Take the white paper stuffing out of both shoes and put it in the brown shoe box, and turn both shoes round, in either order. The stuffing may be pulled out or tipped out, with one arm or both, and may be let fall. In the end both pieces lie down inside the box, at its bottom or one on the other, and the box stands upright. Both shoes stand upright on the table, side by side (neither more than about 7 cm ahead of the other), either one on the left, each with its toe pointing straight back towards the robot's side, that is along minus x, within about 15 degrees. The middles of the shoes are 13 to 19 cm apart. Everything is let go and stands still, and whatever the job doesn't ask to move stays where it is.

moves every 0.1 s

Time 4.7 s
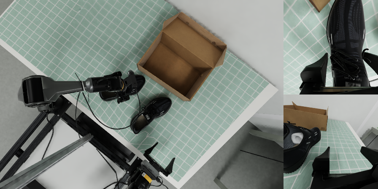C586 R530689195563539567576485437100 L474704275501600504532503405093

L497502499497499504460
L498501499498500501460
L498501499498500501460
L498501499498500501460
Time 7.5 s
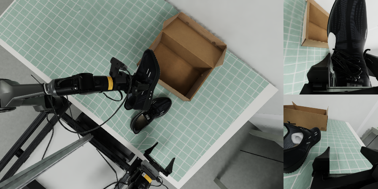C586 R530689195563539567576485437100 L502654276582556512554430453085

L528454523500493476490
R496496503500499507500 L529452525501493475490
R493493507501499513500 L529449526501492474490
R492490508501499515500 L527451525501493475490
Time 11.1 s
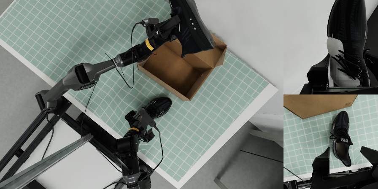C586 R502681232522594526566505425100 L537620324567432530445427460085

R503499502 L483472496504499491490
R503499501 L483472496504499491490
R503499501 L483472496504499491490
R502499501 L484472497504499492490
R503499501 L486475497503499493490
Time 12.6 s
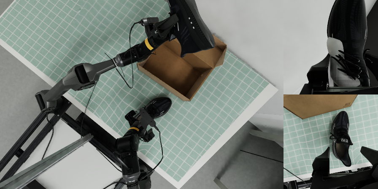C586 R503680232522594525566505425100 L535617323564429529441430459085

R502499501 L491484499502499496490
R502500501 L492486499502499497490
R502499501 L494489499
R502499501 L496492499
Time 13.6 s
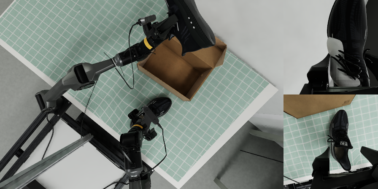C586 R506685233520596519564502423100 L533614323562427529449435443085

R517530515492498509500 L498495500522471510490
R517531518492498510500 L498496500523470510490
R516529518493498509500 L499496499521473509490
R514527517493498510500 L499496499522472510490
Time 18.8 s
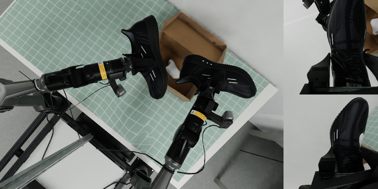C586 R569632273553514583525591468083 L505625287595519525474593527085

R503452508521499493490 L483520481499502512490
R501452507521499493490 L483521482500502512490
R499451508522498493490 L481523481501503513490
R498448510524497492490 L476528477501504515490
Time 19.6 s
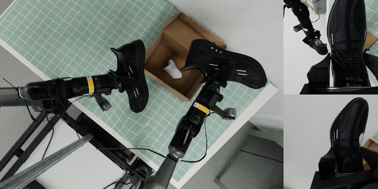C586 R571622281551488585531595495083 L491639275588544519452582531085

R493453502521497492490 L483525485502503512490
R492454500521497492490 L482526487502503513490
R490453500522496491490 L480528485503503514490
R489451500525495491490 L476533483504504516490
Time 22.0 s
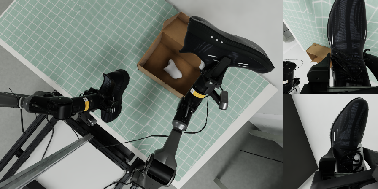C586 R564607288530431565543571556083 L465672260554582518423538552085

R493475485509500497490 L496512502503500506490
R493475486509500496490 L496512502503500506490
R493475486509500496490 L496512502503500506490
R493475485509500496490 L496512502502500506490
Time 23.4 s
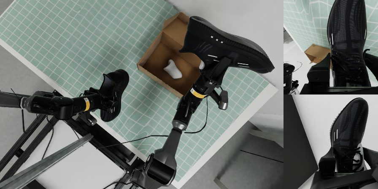C586 R564607288530430565543571556083 L465673260552583519423536552085

R494476486508500497490 L498506501501500503490
R494476486508500497490 L498506501501500503490
R494476486508500497490 L498506501501500503490
R494476486508500497490 L498506501501499503490
R493476486508500496490 L498506501501499503490
R493476486508500496490 L498506501501500503490
R494478487508500497490 L498506501501499503490
R495479488507500497490 L498506501501499503490
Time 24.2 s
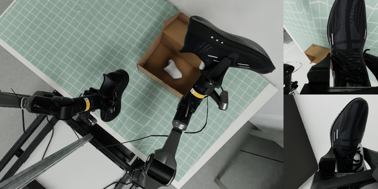C586 R564606287530429564544569557083 L465673260551584519423536552085

R495480488506500497490 L498506501501499503490
R495481489506500497490 L498506501501500503490
R495481489506500498490 L498506501501500503490
R495481488506500498490 L498505501
R495481489502510489490 L493519502505502509490
R495481489498520481490 L487533503509505516490
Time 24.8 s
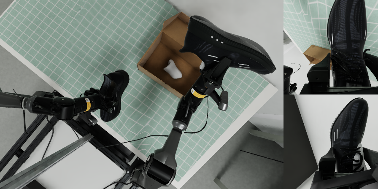C586 R564605287530429564549568554083 L464676260548585521422531554085

R495481489495528475490 L484543505512508521490
R495482489494531473490 L483546506513510523490
R495482489498522480490 L488531505509507516490
R495482489498521481490 L492529508507505512490
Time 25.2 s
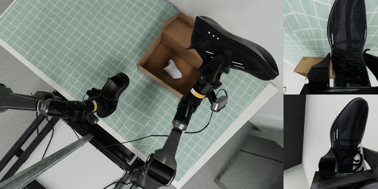C586 R564605287529429564576558529083 L460688262533591527423509563085

R495482489497523479490 L495531511506504511490
R495482489496526477490 L503534517505503509490
R495482490496526476490 L510534521503502505490
R495482490497524478490 L513526520
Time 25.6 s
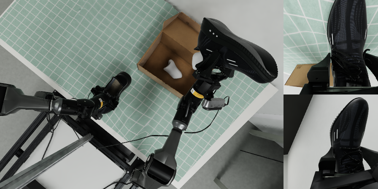C586 R563605287529429564591540503083 L462698266526592529424501565085

R495482490497523479490 L512520517
R496484490498521481490 L508515513
R496485490498519482490 L505512511
R496485490501512488490 L503508508501500501515
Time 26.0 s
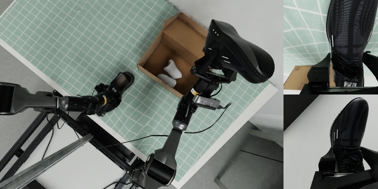C586 R563604287529429564596522481083 L464702269527592529425501566085

R496485490503506492490 L501506506501500502515
R497485490504503496490 L500505505501499502513
R496485491504502496490 L498505503
R497486491504502497490 L497506502
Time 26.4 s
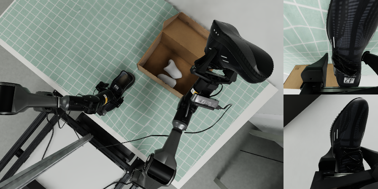C586 R563604287529429564596519478083 L466702270528591530425501566099

R497486491505501497490 L496506502
R497486491505501497490 L496506502
R497485491500512488490 L493492498
R497485491496524479490 L489478495
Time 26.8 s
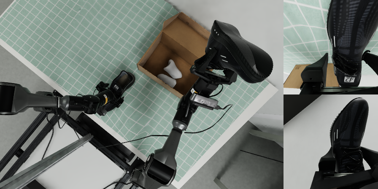C586 R563604287529429564595517475083 L466701270528591530425502566099

R497486491493532472490 L486466492
R497486491495525478490 L486474493500499503500
R497486491495526477490 L484474493499498504500
R498486491494529475490 L481471494499497504500
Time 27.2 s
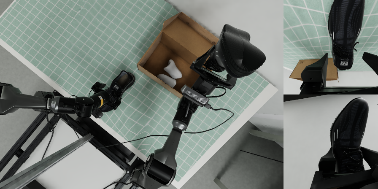C586 R563604287529429564583486446083 L464689267529591531425502566099

R498486491492535471490 L479464493499497505500
R498486491495526477490 L482474495499497505500
R498486491493531473490 L480477504497494500500
R498486491491537468490 L477477513495491495500
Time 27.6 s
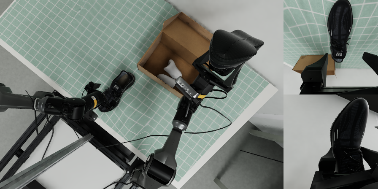C586 R562604287530430564554457428083 L460678267530590530423504563099

R498486490492535470490 L479481514495492495500
R499486490491536469490 L477482518495490494500
R499486490492536470490 L478484519496488495500
R499486490492535470490 L479484519496488494500
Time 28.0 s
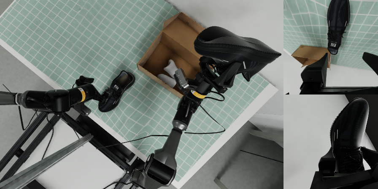C586 R562604287531430564507434425083 L455669274538588530418516555099

R498486490496524479490 L484492512496492498500
R498486490497520482490 L486495510496492498500
R499486490498518484490 L487496509497493499500
R498486490498518483490 L487495510497493499500
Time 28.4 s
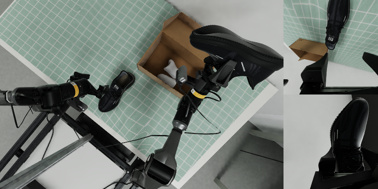C586 R562604288531430564479429433083 L453665278540586532415522548099

R498486490499516485490 L488496508497494499500
R498485490500513487490 L490497506497494500500
R499485489500512489490 L491497505498495500500
R499486489501511489490 L492498505498496500500
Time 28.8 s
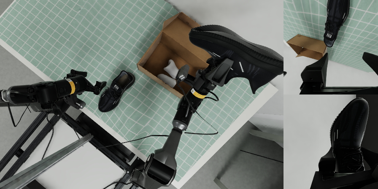C586 R562605288532430564462429441083 L451663281541585533413525543099

R499486489501510490490 L492498505498496500500
R498485489501510490490 L493497504497496499500
R498486489502508492490 L494498502497496500500
R498485489503505494490 L495500500498498501500
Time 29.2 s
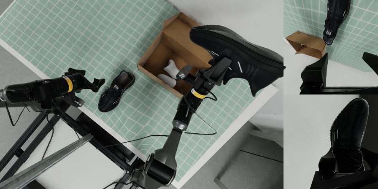C586 R563605288532430564452430447083 L450661282542584534413528540099

R498485490504503496490 L496502499
R498486490504502496490 L495503499
R498485490504501496490 L495503499498499502500
R498485490504501497490 L495503499498499502500
R498485489504501497490 L496503498498499502500
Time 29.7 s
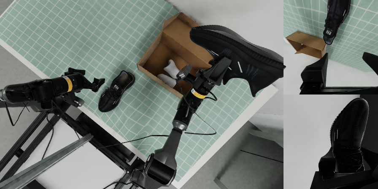C586 R563605288532430564451430447082 L450661283542584534413528540099

R498485489504501497490 L496504498498499502500
R498486490504501497490 L496504498498499502500
R498486490504501497490 L496504498
R498485490504501497490 L496504498
R498485489504501497490 L496504498
R498485490504501497490 L496503499
R498486490504501497490 L497503499
R498485489504501497490 L498502500
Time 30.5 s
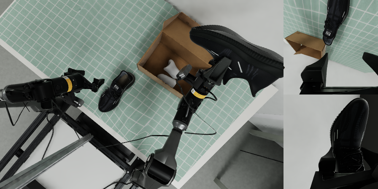C586 R563605288532430564451430447082 L449661282541585533412527539099

R498485489504501497490
R498485490504501497490 L499501500
R498486490504501497490
R498486490504501497490 L499501500
R498485489504501497490
R498485489504501497490
R498486490504501497490
R498485490504501497490
R498485489504501497490
R498486490504501497490
R498486490504501497490
R492489492497500498490
R486493494489499499490
R479498495483499501490
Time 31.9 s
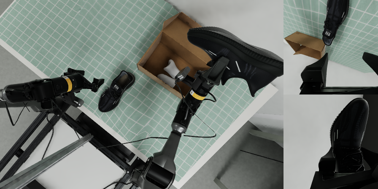C586 R561606288532436570452425454082 L449661282541585533412527539099

R475500495480498501490
R471503493479498502490
R468506491478497502490
R466509488479497503490
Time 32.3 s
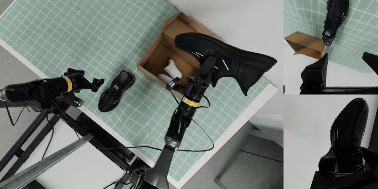C586 R553612287533460585457413476082 L449661282541585533412527539099

R465511485479497503490
R464513483480497504490
R465514481480497504490
R474505484488498502490
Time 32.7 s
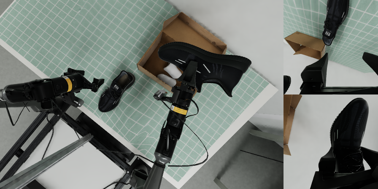C586 R542620283532487594463407499082 L449661282541585533412527539099

R476506483489498502490
R473508481488498503490
R476505482490498503490
R474507481489498503490
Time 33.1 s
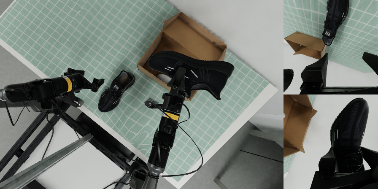C586 R535627278531505595468407515082 L449661282541585533412527539099

R472510480488497503490
R475509481489497502490
R474510480489496502490
R473512479488496501490
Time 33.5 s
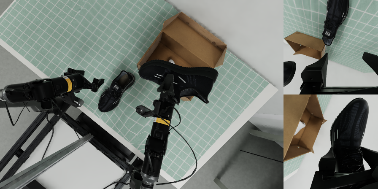C586 R526634272528523593471409531082 L449661282541585533412527539099

R475510479489496501490
R475512478488495501490
R473514478488494501490
R475513479489495500490
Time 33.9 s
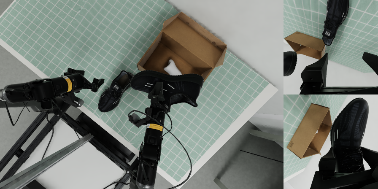C586 R518642265522540589471416545082 L449661282541585533412527539099

R475514479488494499490
R475515478487494498490
R478513479489494497490
R478515478488493496490
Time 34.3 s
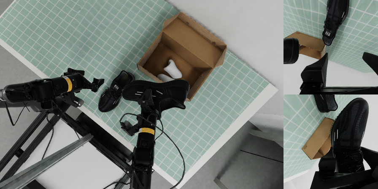C586 R509650258516555582468425558082 L449661282541585533412527539099

R478517477487493495490
R481515480489493495490
R481517479488492494490
R481519479487492494490
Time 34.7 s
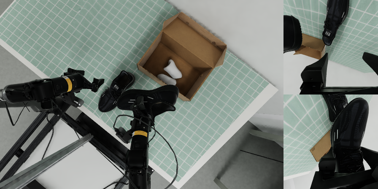C586 R502658250513568572461437567082 L449661282541585533412527539099

R485516482489493494490
R485518481489492492490
R484521480488490491490
R488517483490492492490
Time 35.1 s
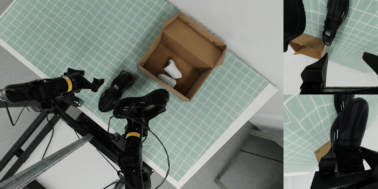C586 R496665244511578562450451571082 L449661282541585533412527539099

R488520483489491491490
R488525482487490490490
R492519487490492492490
R493524488488491490490
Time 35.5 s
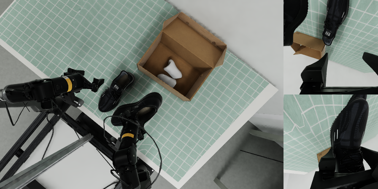C586 R492672238512585552440464572082 L449661282541585533412527539099

R492527487487489488490
R492533487485486485490
R495535487485486484490
R499535492486486485490
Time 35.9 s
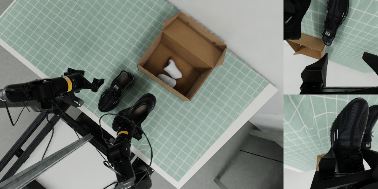C586 R489682234517590540427484567082 L449661282541585533412527539099

R502534496487487486490
R505532502490489488490
R508531506492490489490
R512529515495493493490
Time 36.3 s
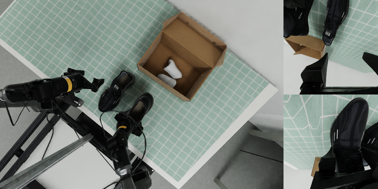C586 R489693234523592531420500559082 L449661282541585533412527539099

R516528522498495496490
R517523522500497498490
R515518518500498498490
R512513513
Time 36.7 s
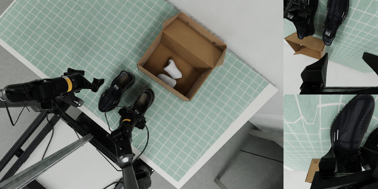C586 R493699240523592531418501557082 L449661282541585533412527539099

R510510509
R508508506500499498519
R506506504500499498519
R505505502499499498515
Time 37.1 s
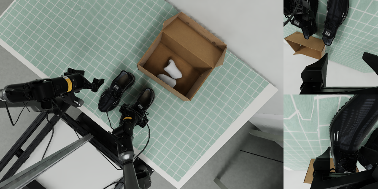C586 R494700243523592533418500557098 L449661282541585533412527539099

R505505499
R505505498498500498500
R505505498
R505505498
R500483491
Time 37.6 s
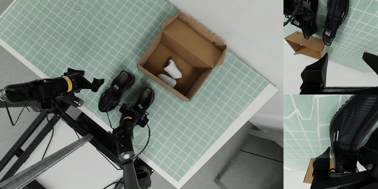C586 R494700243523591533418500557098 L449661282541585533412527539099

R496461484
R493442479
R491435476497502500500
R495457480497502500500
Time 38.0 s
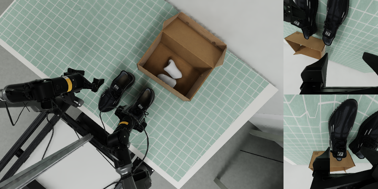C586 R491681240523591535418499558098 L449661282541585533412527539099

R499481486496502499500
R501499490496501499500
R501503494497500499500
R501503495
R501503495
R501503496
R501503496
R501503495
R501503495
R501503496
R501503496
R501503495
R501503495
R501503495
R501503496
R501503496
R501503496
R501503496
R501503496
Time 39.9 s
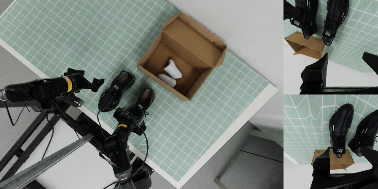C586 R491678238524591534419500558098 L449661282540585533412527539099

R501502496
R501502497
R501502498
R501502498
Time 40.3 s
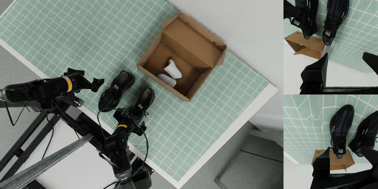C586 R491678237524591533419500558098 L449661282540585533412527539099

R500502498
R500502498
R501501499
R501501499
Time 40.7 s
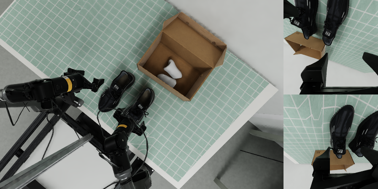C586 R491678237524591533419500558098 L449661282540585533412527539099

R501501499
R501501499
R501501499
R501501499
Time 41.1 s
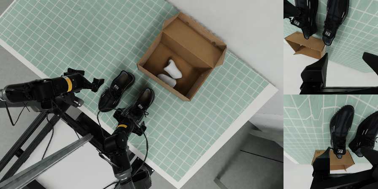C586 R491678237524591533419501558098 L449661282540585533412527539099

hold
hold
hold
hold
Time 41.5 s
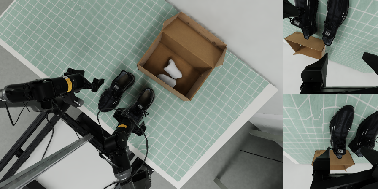C586 R491678237524591532419501558098 L449661282540585533412527539099

done
